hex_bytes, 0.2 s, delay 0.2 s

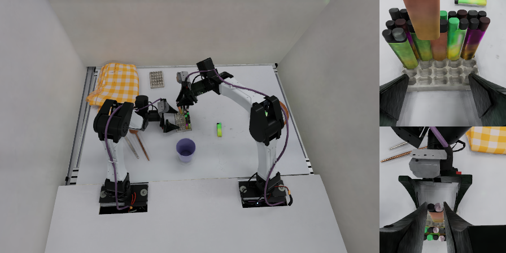R -41 749 521, -91 37 -19, -20 2 98, 22. L -55 890 513, 98 17 14, 14 0 -99, 90. Camera 917, 1 88 47, 100 -2 0

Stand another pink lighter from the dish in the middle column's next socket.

7937FD80B8007FB7F5ED180080080080080080010F
